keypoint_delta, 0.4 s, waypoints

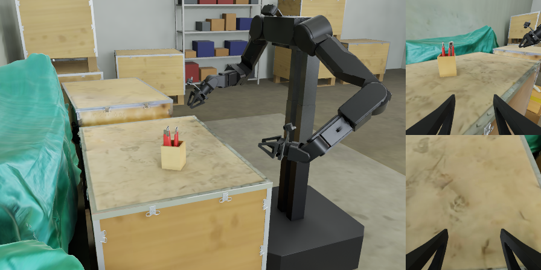R -64 497 1826, -66 72 -21, -26 4 96, 66. L 240 519 1325, -90 -8 42, 42 0 91, 49. Base. Camera 628, 0 34 94, 100 0 0

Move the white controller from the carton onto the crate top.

R503497558489515530520508545 L500500500502500504498500496 B500499500
